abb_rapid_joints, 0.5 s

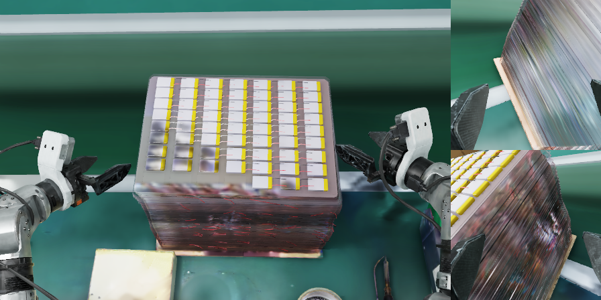R joints -58 -49 4 33 49 53 41, 432 -180 222, 69 63 -34, 50 -76 -41, 82. L joints -55 64 -12 32 -55 53 -45, 407 230 192, 70 -58 -42, -43 -81 40, 82. Camera 0 1 925, 51 4 -86, 2 -100 -3
T_ROB_R: MoveAbsJ [-58.2,-49.4,3.8,33.2,49.4,53.3,41.4], vmax, fine, tool0;
T_ROB_R: g_MoveTo 81.7;
T_ROB_L: MoveAbsJ [-54.6,63.9,-12.3,31.7,-55.4,53.3,-44.9], vmax, fine, tool0;
T_ROB_L: g_MoveTo 81.5;

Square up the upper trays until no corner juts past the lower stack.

T_ROB_R: MoveAbsJ [-58.0,-50.4,4.1,34.7,48.1,52.8,40.4], vmax, fine, tool0;
T_ROB_R: g_MoveTo 82.2;
T_ROB_L: MoveAbsJ [-48.1,68.2,-5.0,22.0,-62.2,56.3,-40.7], vmax, fine, tool0;
T_ROB_L: g_MoveTo 82.2;
